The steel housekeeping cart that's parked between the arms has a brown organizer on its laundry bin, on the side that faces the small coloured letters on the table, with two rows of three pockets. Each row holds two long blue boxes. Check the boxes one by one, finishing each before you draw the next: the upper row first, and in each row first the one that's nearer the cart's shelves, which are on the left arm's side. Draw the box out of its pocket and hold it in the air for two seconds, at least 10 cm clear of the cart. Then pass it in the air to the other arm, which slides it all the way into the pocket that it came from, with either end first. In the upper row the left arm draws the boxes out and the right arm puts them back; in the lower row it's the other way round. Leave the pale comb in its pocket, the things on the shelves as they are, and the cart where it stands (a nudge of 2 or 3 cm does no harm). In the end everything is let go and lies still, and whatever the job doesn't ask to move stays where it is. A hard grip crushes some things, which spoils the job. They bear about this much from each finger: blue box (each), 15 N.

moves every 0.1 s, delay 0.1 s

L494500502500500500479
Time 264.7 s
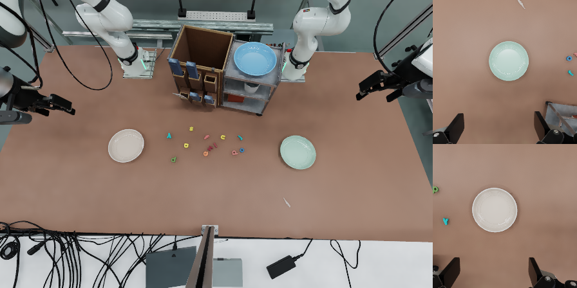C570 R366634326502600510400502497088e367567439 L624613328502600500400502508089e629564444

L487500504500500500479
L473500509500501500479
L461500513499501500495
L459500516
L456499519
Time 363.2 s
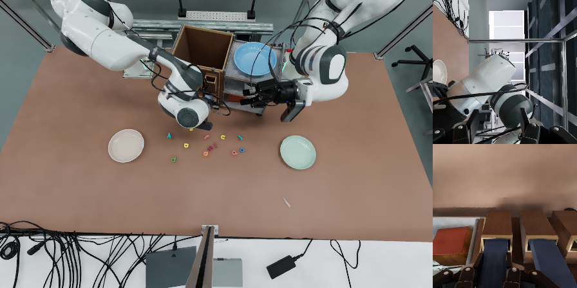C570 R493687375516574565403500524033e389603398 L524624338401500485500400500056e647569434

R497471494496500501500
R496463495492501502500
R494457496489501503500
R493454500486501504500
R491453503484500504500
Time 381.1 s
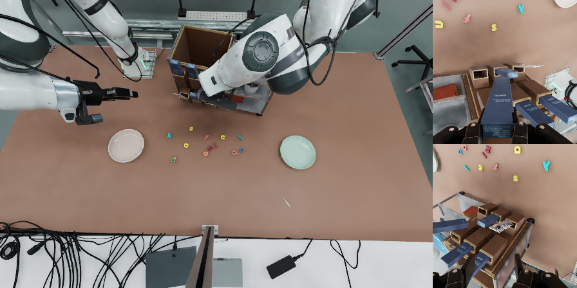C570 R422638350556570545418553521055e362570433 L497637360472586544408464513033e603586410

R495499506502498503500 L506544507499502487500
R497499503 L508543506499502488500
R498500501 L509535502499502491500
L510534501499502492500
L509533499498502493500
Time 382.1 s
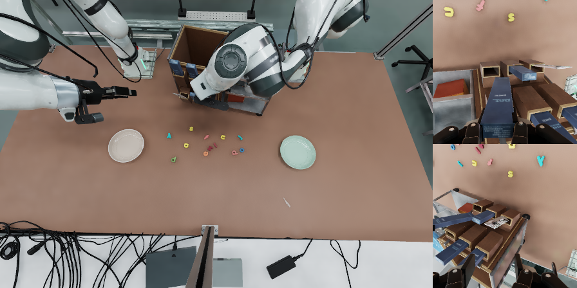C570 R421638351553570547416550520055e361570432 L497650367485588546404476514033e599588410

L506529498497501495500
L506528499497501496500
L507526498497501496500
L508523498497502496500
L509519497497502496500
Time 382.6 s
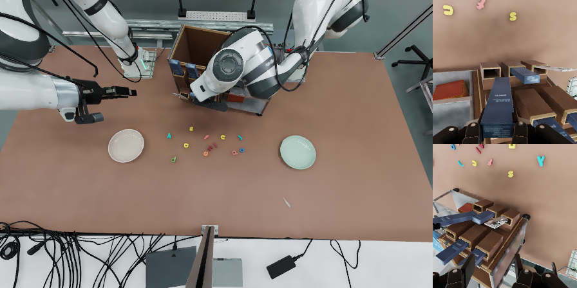C570 R421638351553570547416550520055e361570432 L496653368486588546404477514033e599588410

L508517496497502497500
L508517496497502497500
L508517496497502497500
L508514497498502497500
L505509498
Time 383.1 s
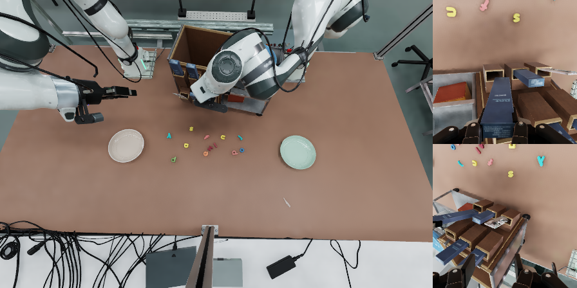C570 R421638351553570547416550520055e361570432 L497656368488589544403479515033e599588410

L503504498
L501501498
hold
hold
hold
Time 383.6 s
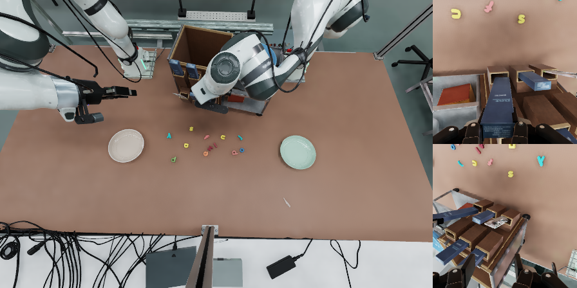C570 R421638351553570547416550520055e361570432 L499658367490589544403481516033e599588410

hold
hold
hold
hold
hold
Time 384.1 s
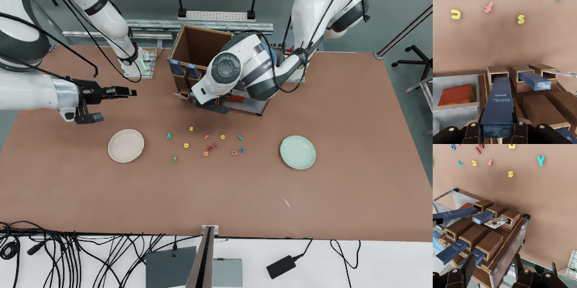C570 R421638351553570547416550520055e361570432 L499658367489589544403481516033e599588410

hold
L500502499
L501504499
L501506499
L501507500
L501507501
L501507502
L501507503
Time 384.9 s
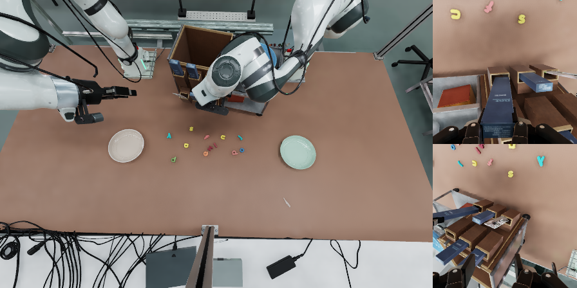C570 R421638351553570547416550520055e361570432 L499659367489589544403480516033e599589409

L502507503
L504505502
L506503501
L506501501
L506500501
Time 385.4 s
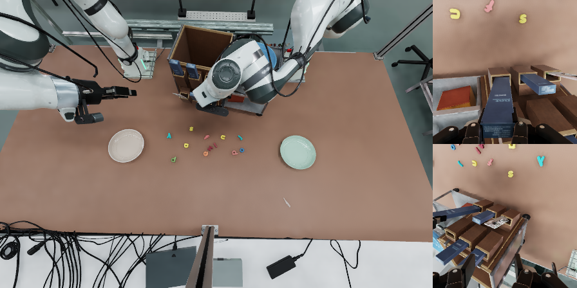C570 R421638351553570547416550520055e361570432 L500662367489589545403480516033e600589409

L505500502
L504500503
L504502504
L503503505
L504504505
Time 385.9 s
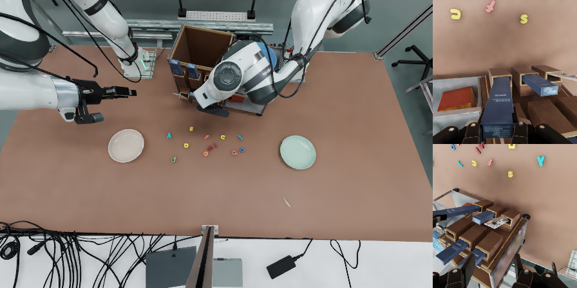C570 R421638351553570547416550520055e361570432 L500663367489589545403480516033e600589409

L504504505
L504502505
L504499504
L504498503
L504497503
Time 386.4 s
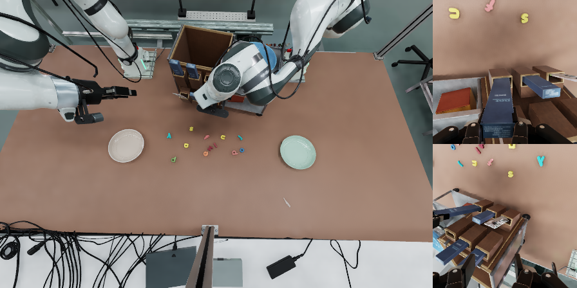C570 R421638351553571547416550520055e361570432 L500665368489589545403480516033e600588409

L505497503
L505497503
L504497503
L503497502
L501498502
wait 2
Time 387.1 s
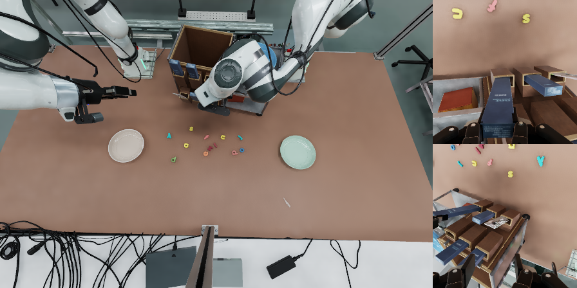C570 R421638351553571547416550520055e361570432 L501664368490590543403481517033e601587410

hold
hold
hold
hold
hold
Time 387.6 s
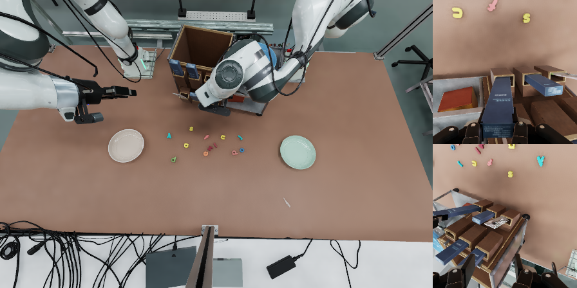C570 R421638351553571547416550520055e361570432 L501664368489589544403481516033e601586411

hold
L497503502499500499500
L495506503499501498500
L492512506498501495500
L489517507498502493500
L488522508497502491500
L488526506496502489500
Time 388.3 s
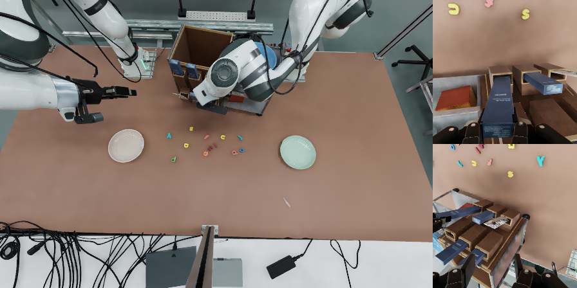C570 R421638351553571547416550520055e361570432 L499666371492589544403482518033e599587411

L489527503496501489500
L489526501496501489500
L492524498496501490500
L494522497497501491500
L496515495497501493500
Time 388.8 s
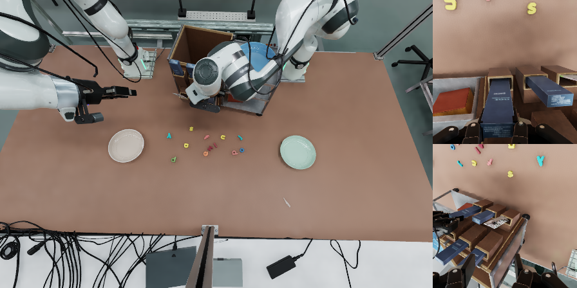C570 R421638351553571547416550520055e361570432 L496675376501591542403491521033e594591411

L498513494497500493500
L499511493497500493500
L500509493497500494500
L500509494497500494500
L500510494497500494500
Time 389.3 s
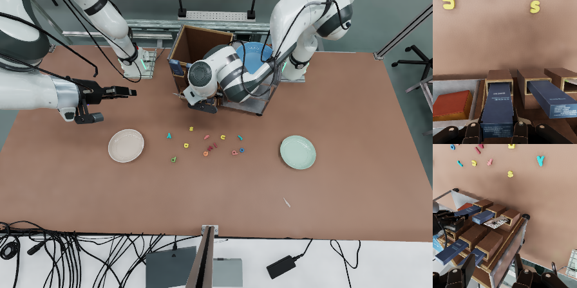C570 R421638351553571547416550520055e361570432 L495679377504591541403495522033e591593410

L499511494497500494500
L499512495498500494500
L499512495498500494500
L499510494497500495500
L500507493497500495500
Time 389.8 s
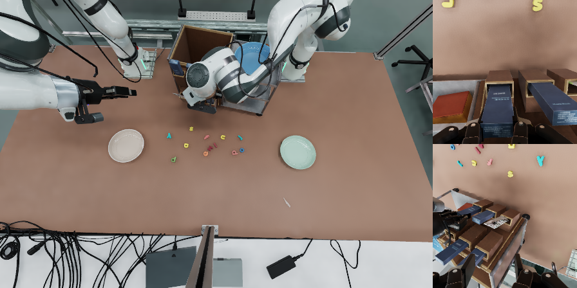C570 R421638351553571547416550520055e361570432 L495681378506591541403497522033e590594410

L500505492497500495527
L500505492497500495527
L500505492497500496526
L500504492497500496514
L499503493498500497500
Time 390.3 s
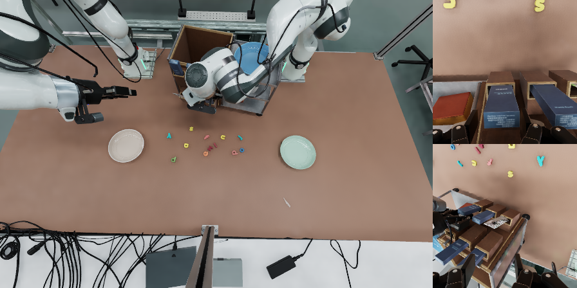C570 R421638351553571547416550520055e361570432 L495682378508591540403499523059e589595410

L498501495
L498499496
L499498498
L500498500
L500498501
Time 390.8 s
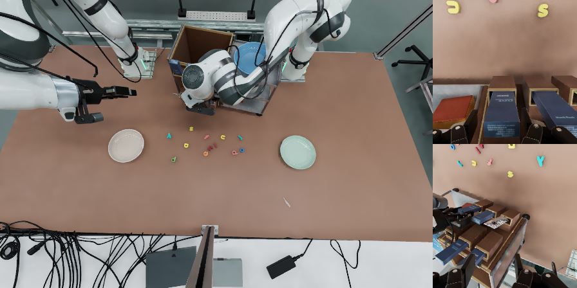C570 R421638351553571547416550520055e361570432 L495683376510592539403501522060e588597409

L501499502
L501499501
L502499501
L502500500
L502500500
L502500500
L502500500
L502500501
hold
L502500501
L502500501
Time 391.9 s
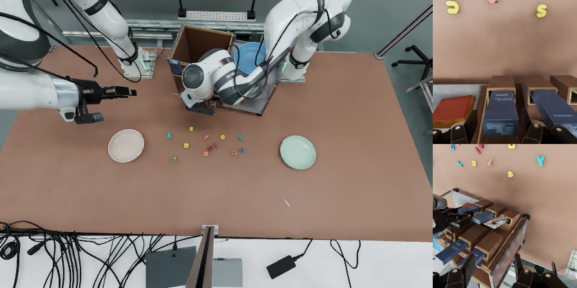C570 R421638351553571547416550520055e361570432 L494683376510592539403501522060e588597409

L502500501
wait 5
L498494499
L496490497
L495484495
L494478493
L492473490500499502500
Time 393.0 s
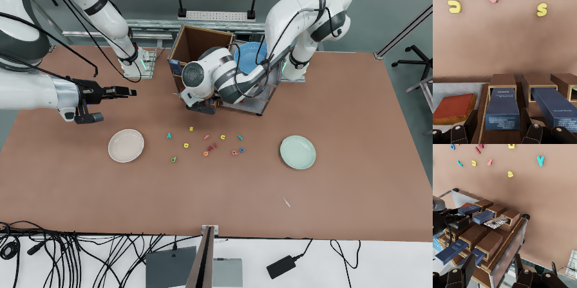C570 R421638351553571547416550520055e361570432 L495680376510592539403501523060e588596409

L490470487500499504500
L491471481500499511500
L493471475501499518500
R504502499 L501471470502500521500
R507504499501500501500 L510471469502499522500
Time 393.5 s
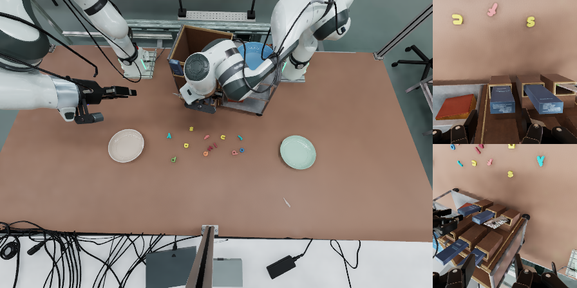C570 R421638351553571547416550520055e362570432 L493670369501593536403493522060e591594409

R510506498 L516473471502499520500
R519512497502500503500 L521473477502499517500
R525517495503500505500 L523472482501500515500
R530521494504501507500 L524471484501500514500
R524517494505501506500 L514478491501500511500
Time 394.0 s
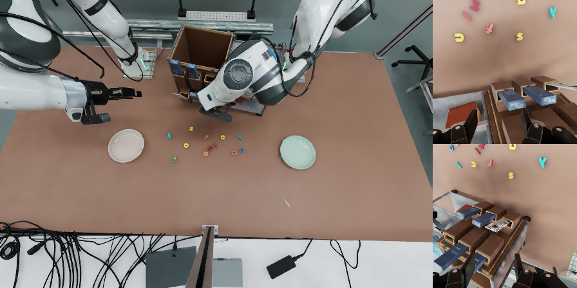C570 R426641351551572547414548519055e363570432 L503660357483591537406474522060e603587409

R528520493506500506500 L516477492501500510500
R531522492506500506500 L517475492501500511500
R537525490507501507500 L521471490501499511500
R531518490506501505500 L517476491501499510500
R533518490506501505500 L520474492501499509500
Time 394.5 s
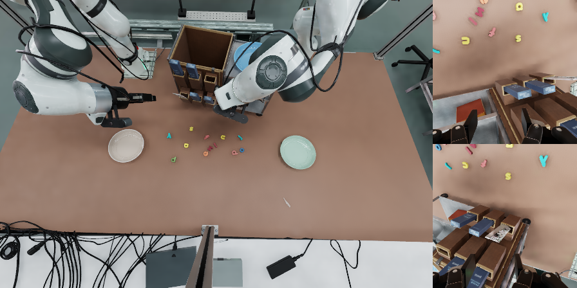C570 R436648352544575549410539520055e364573426 L512652352475590537408466522060e610581413

R534519491506501506500 L522472494501500508500
R538521492507501508500 L526468494502501508500
R532517492506501506500 L519473496502501507500
R534519495506501506500 L519473496502500506500
R535521496507501507500 L518474497502500506500
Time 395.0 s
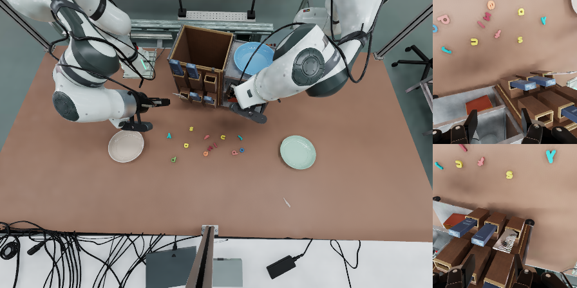C570 R448655353538576553407531521055e366578419 L523643348471589536410462521060e616577417

R539524498507501509500 L520472497502501505500
R543526503508501511500 L517474497502501505500
R545527507508501511500 L512477497502501505500
R542527508508501511500 L506480497502501506500
R531521504507501509500 L500483497502501506500
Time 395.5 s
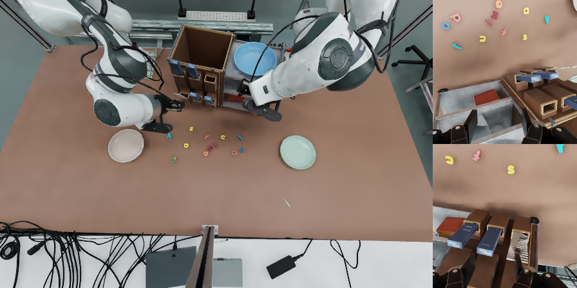C570 R461663358529577557404519522055e372583411 L532637347472589536410463521060e618574420

R523518504506502508500 L497486497502501506500
R517515505506502508500 L494487498501501506500
R513514506506502508500 L494488498501501506500
R512513507506501508500 L493488498501500506500
R511512506505501508500 L493488498502500506500
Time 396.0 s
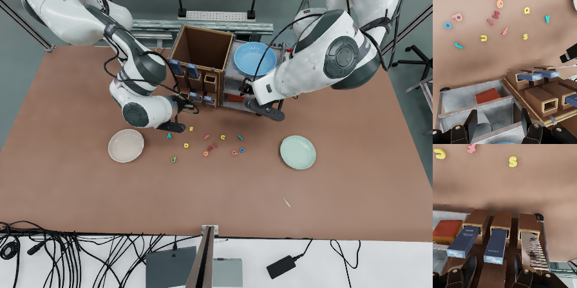C570 R469668362523576560403511523055e377587408 L533636347471589536410462521060e619574420

R510511504505501507500 L495490497501500505500
R508509501505501505500 L497494498
R506508501505501505500 L497497499
R505508501504501505500 L497500500
R505509503504501506500 L498501501
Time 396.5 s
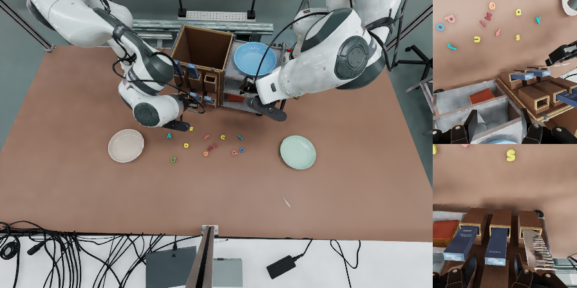C570 R471670365519576562403506523055e380589407 L532633347467587537412457521060e619574420

R506509504504500506500 L498501501
R505508503504500505500
R505507500504501504500
R504506497504501504500
R503506496503501503500
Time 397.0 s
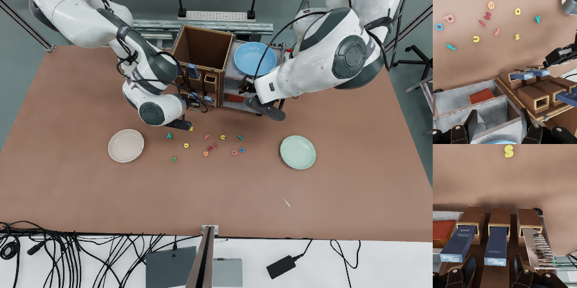C570 R472671367517576563403503522055e381589407 L531633347467587537412457521060e619574420

R503506496503501503500
R503506496503501503500
R504505497503501502500
R505504497
R504502498
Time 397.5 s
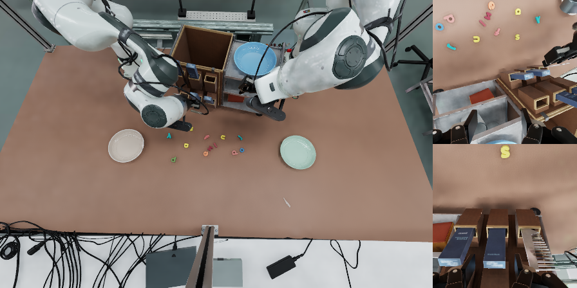C570 R472673367515575564403500523055e381591405 L531633347467587537412457521060e619574420

R502500499
hold
R499497501
R498497501
R498498501
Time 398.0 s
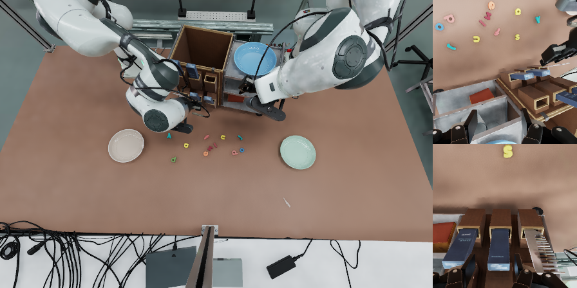C570 R473673366516574565403500524055e382594403 L531633347467587537412457521060e619574420

R497499501
R497500501
R497500501
R497500501
R497500501
R497502504
R498505507
R499511512501499501500
R501517516
R502520517
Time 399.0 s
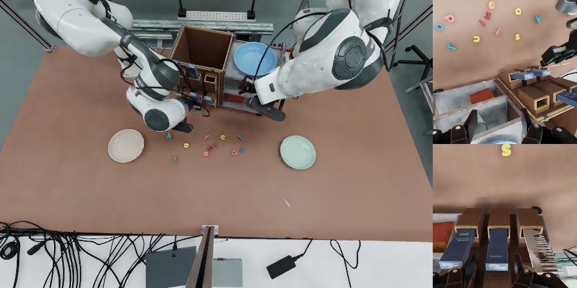C570 R473674368515574566403499523055e382593403 L531634347467587537412457521060e619574420

R504520517500500500500
R505518515
R505516514
R505514513499501499491
R504513512499501499491
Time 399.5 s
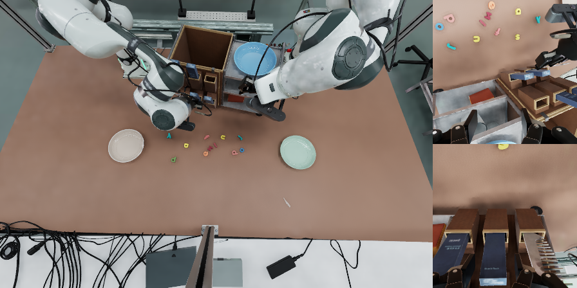C570 R473680373513573567403497522055e382593403 L531634347467587537412457521060e619574420

R505512512499501499491
R505510511
R505507508
R505507508
R506507507
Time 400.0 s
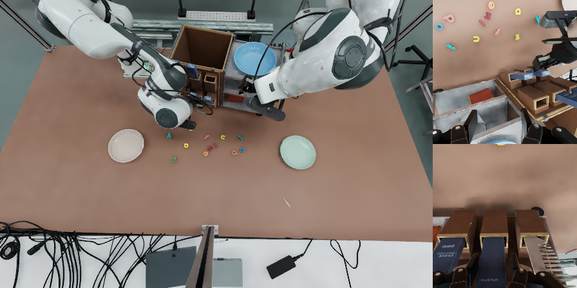C570 R474684376512573567402496522046e382593404 L531633347467587537412457521060e619574420

R506506508
R506506508
R506506508
R506505506
R505503505
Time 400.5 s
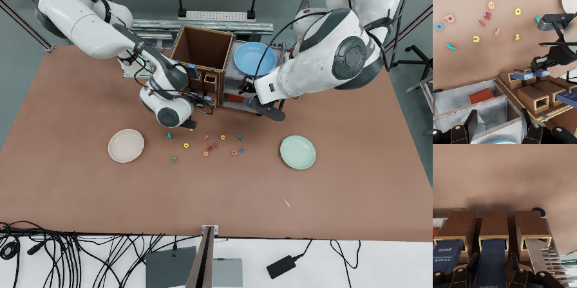C570 R474686378512573567403496522046e382592404 L531634347467587537412457521060e619574420

R505502504
R505501503
R505500503
R505500503
R505500503
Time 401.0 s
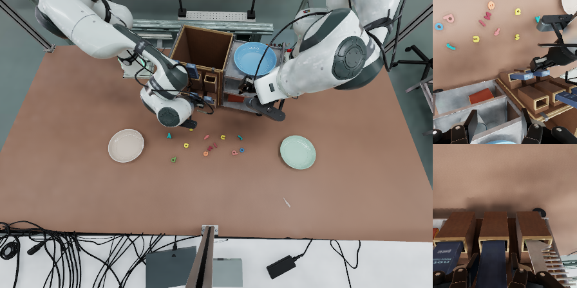C570 R474687378513573567403497522046e382592404 L531633347467587537412457521060e619574420

R504499503
R502499502
hold
hold
hold
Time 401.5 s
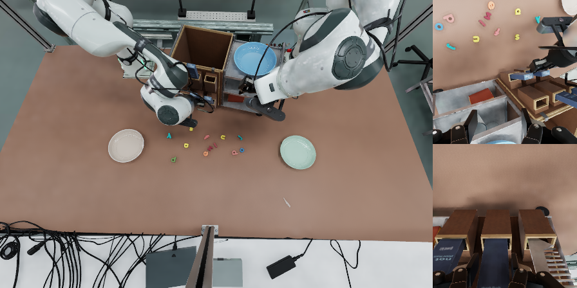C570 R475687379514573566403498523046e382591405 L531633347467587537412457521060e619574420

hold
hold
hold
hold
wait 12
R500500500500500500487
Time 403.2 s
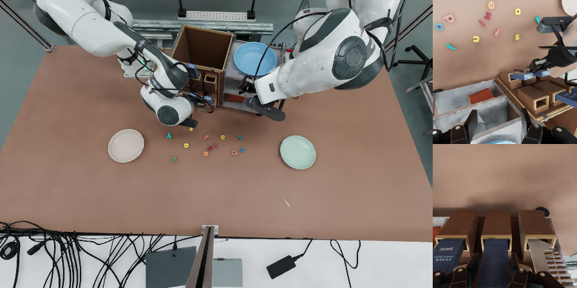C570 R475687379514573566403498523046e382591405 L531633347467587537412457521060e619574420

R500500500500500500487
R500501500500500500487
hold
hold
hold
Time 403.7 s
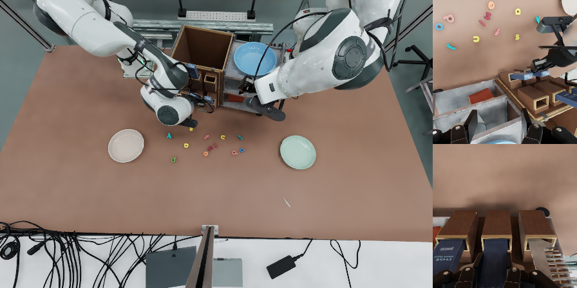C570 R475687379514573566403498523033e382591405 L531633347467587537412457521060e619574420

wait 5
R500497499
R500493497500499501500
R500486495
R500479493500499503500
R499470493499499503500
R498465493497500503500
R496460495493501503500
R493456498491502502500
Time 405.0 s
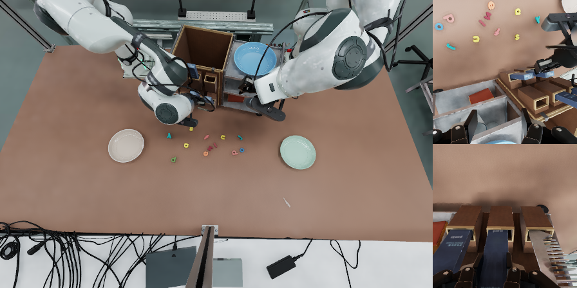C570 R476680376514575565402500522033e383590407 L531633347467587537412457521060e619574420

R492453501490502501500
R490452503491502501500
R486455503493502501500
R484458501495502500500
R486461493
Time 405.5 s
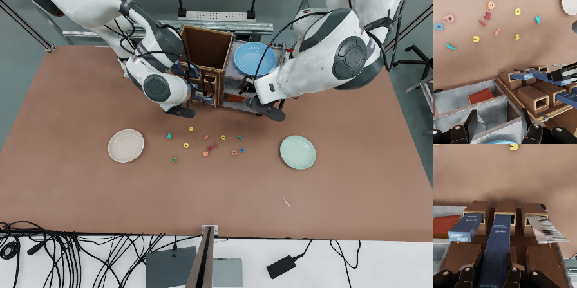C570 R476663373516582555403504523033e382581416 L531633347467587537412457521060e619574420

R488463486
R491461480501501498500
R494459475501501496500
R495467478501501496500
R495466478501501494500
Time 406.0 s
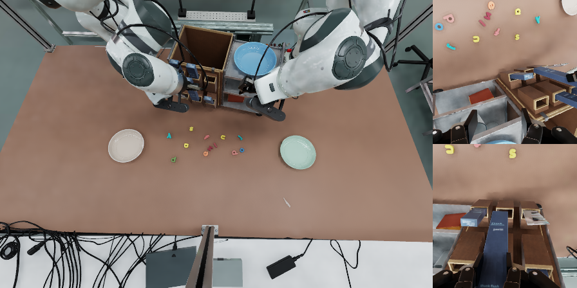C570 R473649368518584551403506524033e381579419 L531633347467587537412457521060e619574420

R495465478501501492500
R494463477501500490500
R491460476500500487500
R488458477499501485500
R487459479498501484500
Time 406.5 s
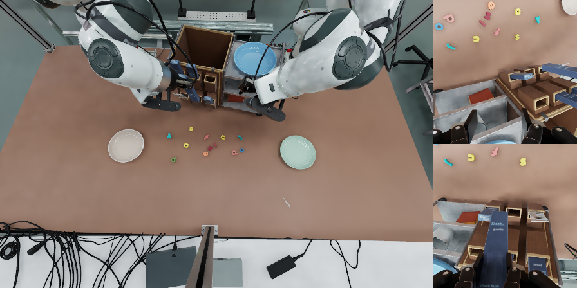C570 R472636360528583548405518525033e379578419 L531633347467587537412457521060e619574420

R483460482495501482500 L497499498500500502508
R481460485493502479500 L494499496500499504508
R480465488491503478500 L485496492501497511508
R478473491491504478500 L476493487501496517500
R478485495490504478500 L468492484501494523500
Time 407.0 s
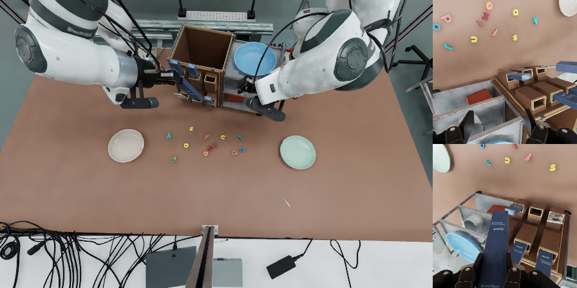C570 R468619351552574543415546525033e373575424 L530633346463585538413454519068e619574420

R479492497490504478500 L465494483500494526500
R480500498490505479500 L464495484500493528500
R481504498490505479500 L465496486500493528500
R482508499490506479500 L467496488500492527500
R483510499490506479500 L468496489500492527500
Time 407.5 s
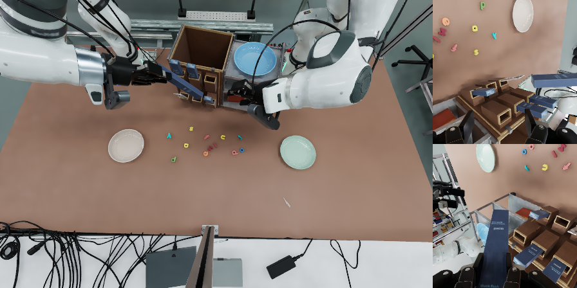C570 R462613348575557534436574520033e371568437 L517629340435567536432428511068e621575418

R485513499490506479500 L469497491500492527500
R487515499490506478500 L470498491499491527500
R490517499491506478500 L472499492499491526500
R491518499491506478500 L474500493500491526500
R493515500494504485500 L483502495499493518500
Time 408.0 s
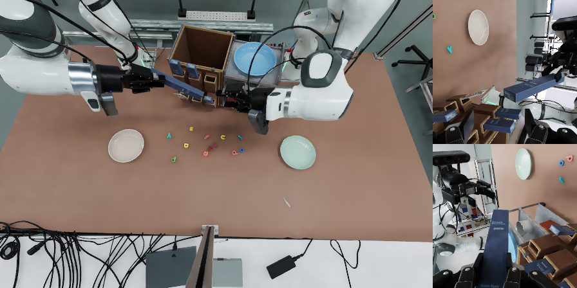C570 R459615347591533524464592512033e372566444 L505626338413539531460408504068e623575418

R495514500494504486500 L485503495499492516500
R498511500495503487500 L486502495499492516500
R499510500495503486500 L485502495499492516500
R499511500496502487500 L487504496499493514500
R499510499497502488500 L489506496499493512500
